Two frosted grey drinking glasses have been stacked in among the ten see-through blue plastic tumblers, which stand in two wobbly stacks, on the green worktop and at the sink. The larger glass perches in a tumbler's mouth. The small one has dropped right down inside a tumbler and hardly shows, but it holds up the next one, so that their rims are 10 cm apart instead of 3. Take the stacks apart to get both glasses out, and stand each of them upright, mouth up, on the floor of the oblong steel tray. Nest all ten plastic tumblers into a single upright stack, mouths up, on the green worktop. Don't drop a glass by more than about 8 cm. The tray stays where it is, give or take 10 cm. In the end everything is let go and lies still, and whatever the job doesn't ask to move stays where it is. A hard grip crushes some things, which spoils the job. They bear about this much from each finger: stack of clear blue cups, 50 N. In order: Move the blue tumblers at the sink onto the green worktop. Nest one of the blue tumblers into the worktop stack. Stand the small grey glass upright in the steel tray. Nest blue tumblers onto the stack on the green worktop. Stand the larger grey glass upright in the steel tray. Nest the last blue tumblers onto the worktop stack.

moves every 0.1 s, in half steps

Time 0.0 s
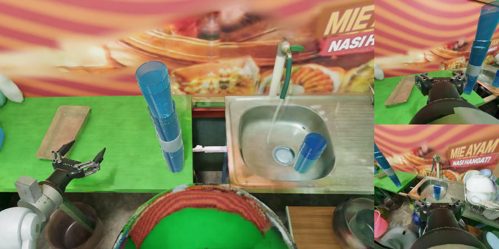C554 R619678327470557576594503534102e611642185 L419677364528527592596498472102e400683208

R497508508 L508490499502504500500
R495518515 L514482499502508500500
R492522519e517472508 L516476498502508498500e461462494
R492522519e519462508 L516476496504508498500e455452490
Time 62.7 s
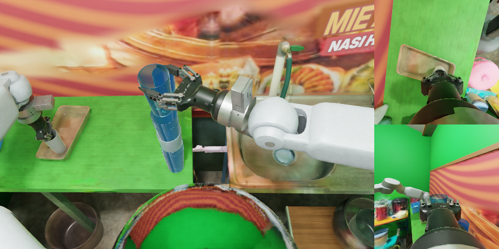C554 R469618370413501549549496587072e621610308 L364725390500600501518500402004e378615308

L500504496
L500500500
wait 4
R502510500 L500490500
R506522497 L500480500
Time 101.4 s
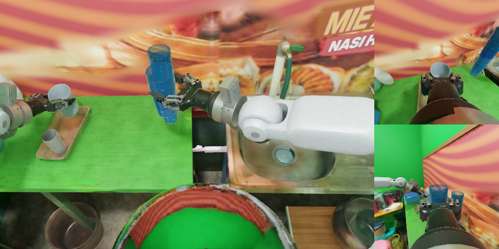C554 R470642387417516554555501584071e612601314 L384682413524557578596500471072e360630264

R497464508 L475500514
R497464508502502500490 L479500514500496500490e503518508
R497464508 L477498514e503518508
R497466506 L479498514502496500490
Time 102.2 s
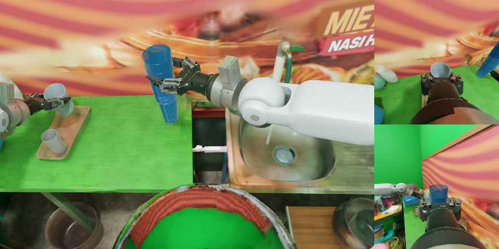C554 R469630391418516555556500583071e611597313 L378686417520558579597500475072e360634267

R497464508502502502490e500500500 L479504514502494500490
R499464508 L479504514
R499468508 L481502512
R495468513 L481506510500496500490
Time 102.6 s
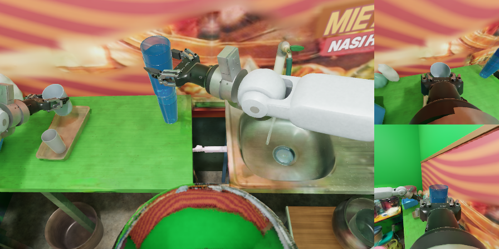C554 R469625393419515556557500582071e611596313 L375688419519558580597500477072e361636269

R496470517 L483506512
R496470518 L487510509
R496468518502502500490 L485512510502496500490
R496470518 L485512510
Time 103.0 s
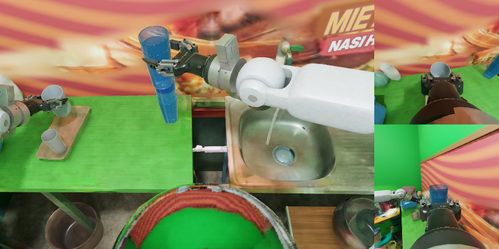C554 R468620396419516556557500582071e610595313 L373691421517558580598500479072e361637270

R496468518 L489514509
R498470518500502502490 L487514509
R498472516 L485510508502496500490
R496480520 L486512505
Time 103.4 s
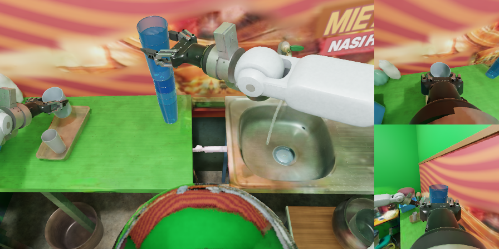C554 R468616400419515557558500582071e608593314 L371695422516557580598500480072e362639271

R495486527 L492512505
R495488529 L492514505
R495492529 L492514505
R495492529500502500490 L490514505
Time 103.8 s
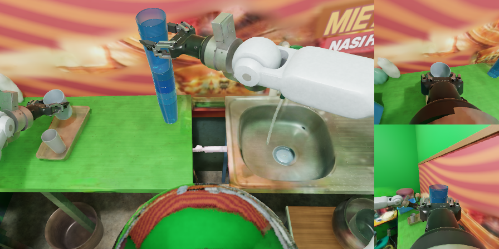C554 R467615406420515557558500581071e605593316 L370699422516557580598500481072e362640272

R495492531 L492514505e501496506
R495490529 L492514505e501494506
R497492526500502502490 L490510505
R497496526 L488508505
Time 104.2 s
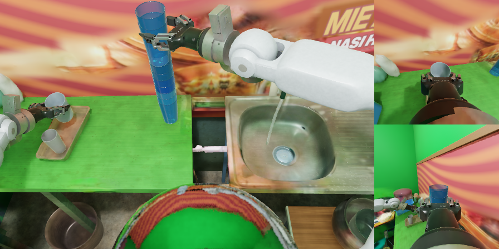C554 R466614411420516558559500581071e602593318 L369702422516557580598500481072e362640273

R495500527 L495508507
R495500529 L494512505500498500490
R497500526 L494510503
R496502524 L494508503
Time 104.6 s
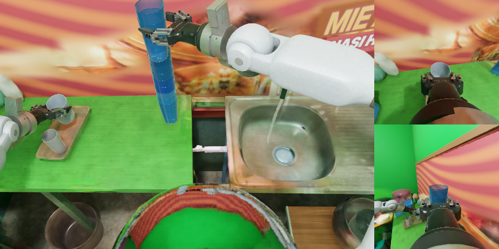C554 R466614417420515558559501581071e599594320 L369705422516558580598500481072e362641274

R498502522502502500490 L494506505
R498502518 L494506505
R498502516e493514511 L494504505
R498502516e495514511 L494504503
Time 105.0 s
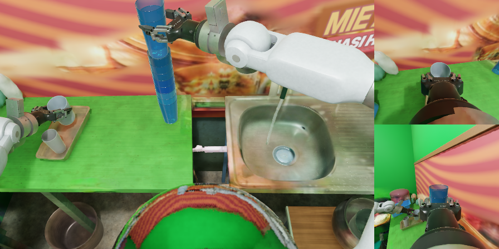C554 R465615420421515559560500580071e598595322 L369708423516558580598500481072e363642274

R497500514 L496502502
R497496508 L496500502
R497498506 L496500504
R497498506 L494502505
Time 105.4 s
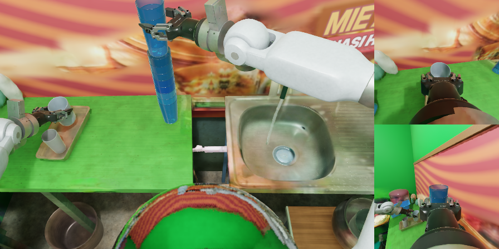C554 R465615422421515559560500580071e596596323 L369709423516558580598500481072e363642274

R497500508 L494502505
R497500510 L494502503
R497500508 L496502502
R497500508 L496502502
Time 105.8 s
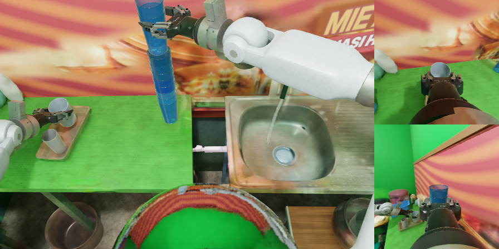C554 R465615424421515559560500580071e595596324 L369710422516558580598500481072e363642275

R497500508 L496502504
R497500510 L496502504
R499500510500502500490 L496502502
R499502510 L496502502
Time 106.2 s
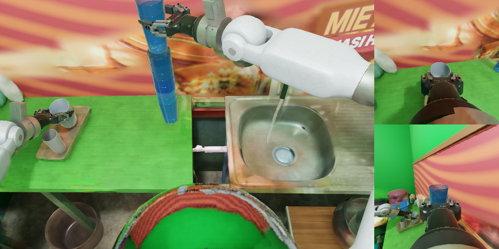C554 R464615426421515560560500580071e594596325 L369712423516558580598500481072e363643275

R497502508 L494502505
R499500506 L494500505
L494496505
L496494502
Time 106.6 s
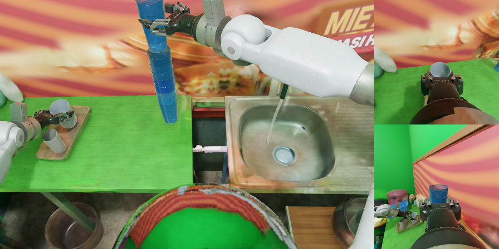C554 R464615427421515560561500579071e593597325 L369713423515558580598500481072e363643275

L496494502
L498494502
L498494502
L498496502
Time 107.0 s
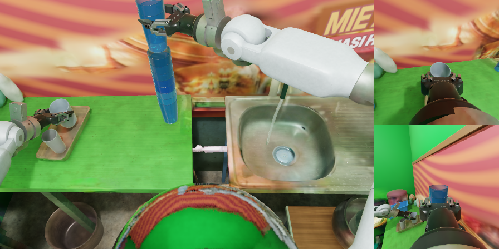C554 R464615427421515560561500580071e593597325 L369712423515557580598500481072e363643275

hold
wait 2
R502512500 L500504500
R502524500 L500510500
R504524500498500500490 L500512500
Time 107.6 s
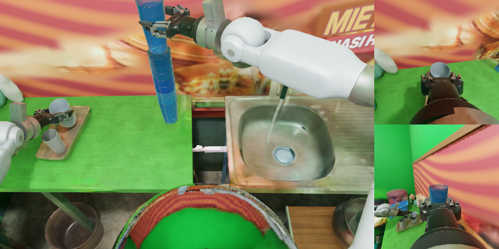C554 R464617427421515560560500580071e594598325 L368712423515557581598500482072e363643275

R502526498 L502512498
R502528500 L500510498
R502534498 L500512498
R502536500 L500512500
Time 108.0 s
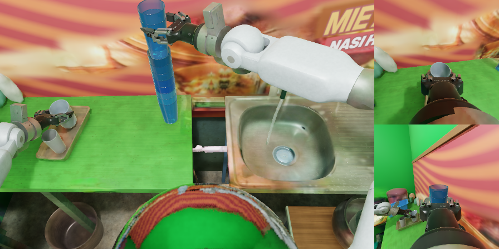C554 R464623427421515560560501580071e594600326 L368714423515557581598500482072e364644275

R502524500 L504510500
R502526500 L502510498
R500528500 L502510498
R500534500 L502512498
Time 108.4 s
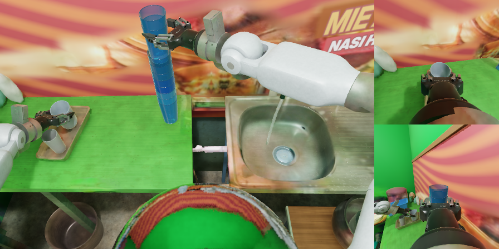C554 R465627428421515560561501580071e594602327 L368715423515557581598500482072e364644276

R500534498 L502512500
R500526496 L502510500
R500528498 L500508498500500500525
R500530500 L502506498500500500525
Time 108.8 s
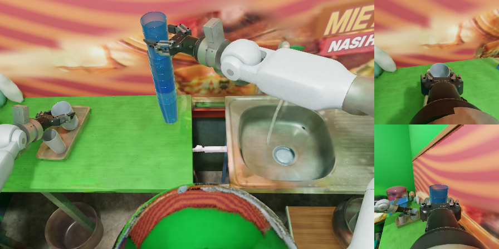C554 R465632427421515560560501580071e594604327 L368715424515557581598500482082e364645276

R500536500 L502506498498500500521
R500534498 L502508496498500500507
R500526498 L502506496
R500528498 L502506498
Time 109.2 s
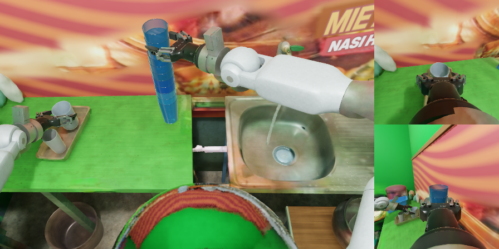C554 R465638427421515560561501580071e594607328 L368716423515557581598500482096e364645276

R500530498 L502504498
R500536498
R500524500
R498512500500500500531 L499492494
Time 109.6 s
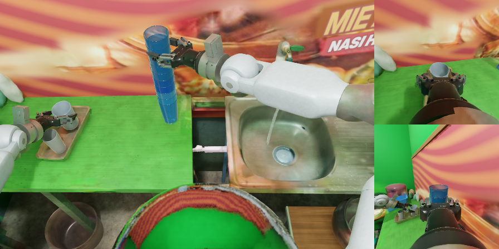C554 R465643427421515560560501580073e593609329 L369716423515557581598500482096e364644275

R500502500500500500531 L499482488
R500502500500500500525 L496474484
R502502500500502500509 L498474484
L498474484
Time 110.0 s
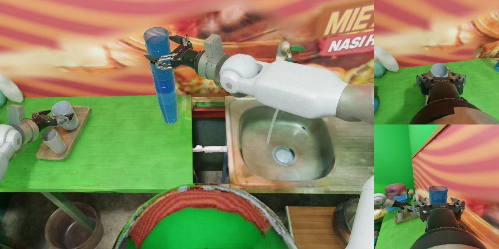C554 R465643427422515560561501579100e593609329 L368711420515557581598500482096e362641272

L501480488
R506500495 L501480488
R509498493 L501478486
R513496491 L496474484
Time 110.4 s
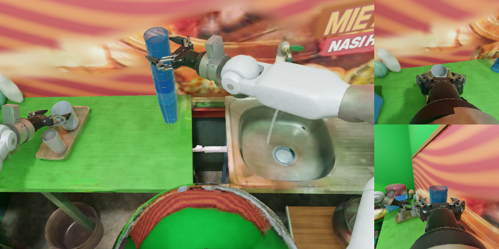C554 R466643426421515560561501579100e595609328 L367707417515557581598500482096e361637269

R513494491 L498474484
R513494491 L500478484
R517492488 L501478486
R521492484e527502485 L499478486
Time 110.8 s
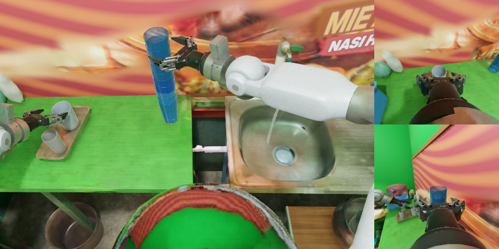C554 R469642424421515560561501579100e598608326 L367702414515557581598500482096e360633266

R522492482e529504485 L499476486
R522490482 L499476486
R522492482 L501478486
R517490486 L501482488
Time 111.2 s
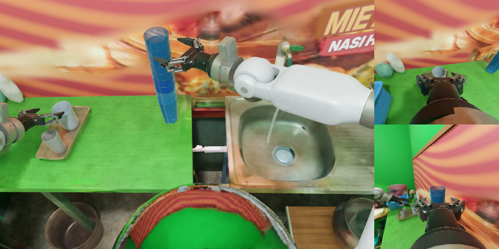C554 R473640421422515560561501579100e603608323 L366698411515557581598500482096e359629263

R515492485 L499486490
R517492484 L499486492
R521494486 L499486492
R519494486 L501486492
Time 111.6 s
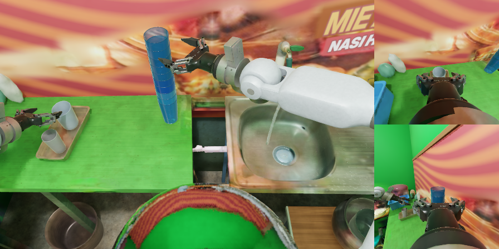C554 R477639418421515560561501579100e607607320 L366695410515557581598500482096e359627261

R515496486 L501488492
R513496489 L501490494
R513496489 L501492494
R511496491 L501492494
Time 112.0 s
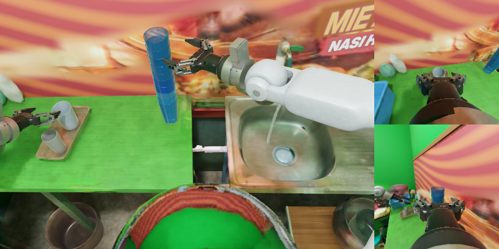C554 R479638416421515560561501579100e609607318 L366693409515557581598500482096e359625260

R509496491 L499492494
R509498493 L502494496
R506500495 L500496498
R506500495 L500496498
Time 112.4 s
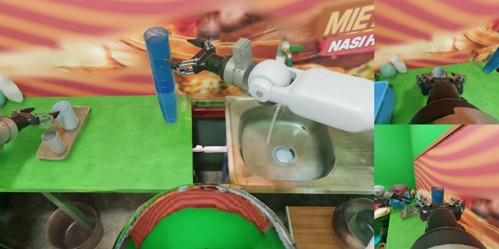C554 R481637415422515560561501579100e611606317 L366692408515557581598500482096e359624259

R507498493 L500492496
R509496493 L500492496
R507498491 L502492496
R507498491 L502492496
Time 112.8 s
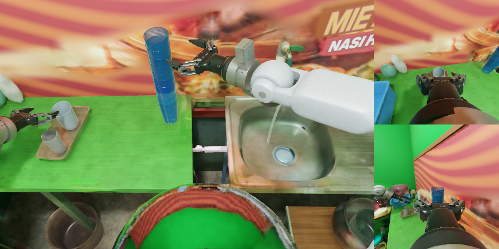C554 R482636414421515560561501579100e612606316 L366691407515557581598500482096e359623259

R507498493 L500492496
R507498493 L500492496
R507498493 L500492496
R507498493 L500492496
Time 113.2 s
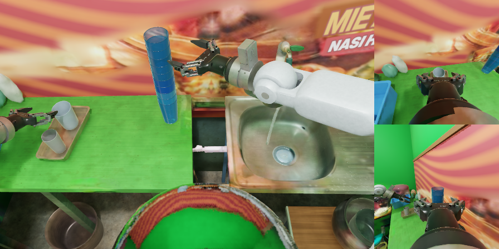C554 R483636413422515560561501579100e613606314 L365690406515557581598500482096e359622258

R507498493 L502492496
R504500496 L502494498
hold
hold
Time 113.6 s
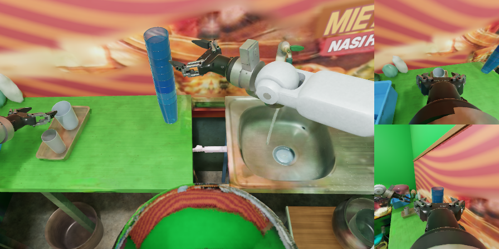C554 R484636412422515560561501579100e614606314 L365689406515557581598500482096e359622257

hold
hold
hold
hold
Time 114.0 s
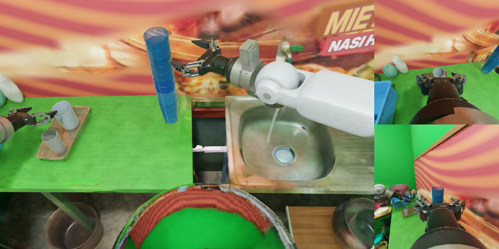C554 R484636412422515560561501579100e614606314 L365689406515557581598500482096e359622257

hold
hold
hold
hold
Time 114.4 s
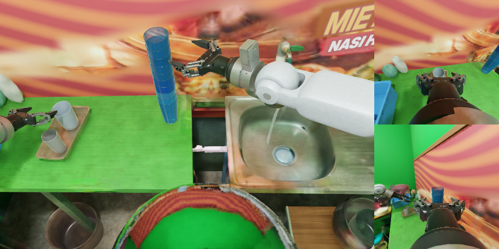C554 R484636412422515560561501579100e614606314 L365689406515557581598500482096e359622257

hold
hold
hold
hold
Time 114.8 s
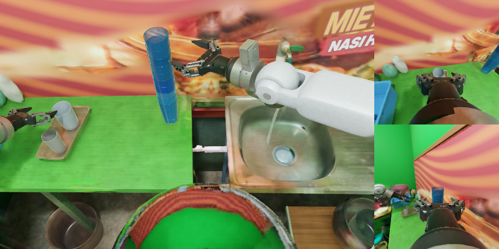C554 R484636412422515560561501579100e614606314 L365689406515557581598500482096e359622257

done
